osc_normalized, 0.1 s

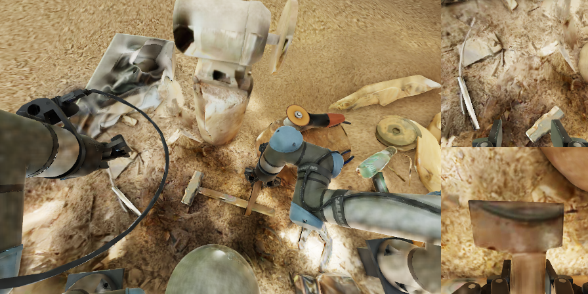R 311 -68 76, -18 5 -98, -39 -92 2, 34. L 346 354 368, 31 -2 -95, 41 -90 15, 52. Camera 166 129 796, 41 -8 -91, -9 -99 5

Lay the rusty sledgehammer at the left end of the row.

[0.025, -0.019, 0.115, 0.036, -0.073, 0.113, 0.99, -0.022, -0.127, -0.110, -0.021, 0.037, 0.094, -0.20]
